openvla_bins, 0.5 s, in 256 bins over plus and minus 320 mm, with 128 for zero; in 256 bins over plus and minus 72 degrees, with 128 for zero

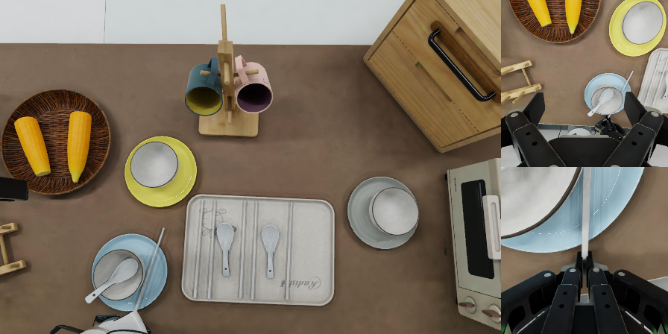R -284 369 827, -2 17 99, 96 27 -2, 6. L -390 44 529, -3 15 99, 100 -6 3, 88. Camera 904, 2 -15 -99

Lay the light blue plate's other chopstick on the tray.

148 126 112 128 128 127 0 128 128 128 128 128 128 255
